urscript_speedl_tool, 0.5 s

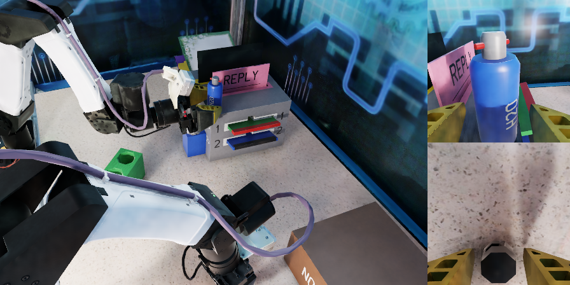R 52 643 333, 20 97 15, 59 0 -81, 41. L 14 487 673, 94 -5 33, 33 3 -94, 56. Camera 658, 2 67 74, 100 -3 0

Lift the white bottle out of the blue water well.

speedl(in_tool([0.010, -0.001, -0.051, 0.00, -0.01, -0.02]), a=5) # right
rq_move(139) # right
speedl(in_tool([0.000, 0.001, 0.000, 0.00, 0.00, 0.00]), a=5) # left
rq_move(98) # left
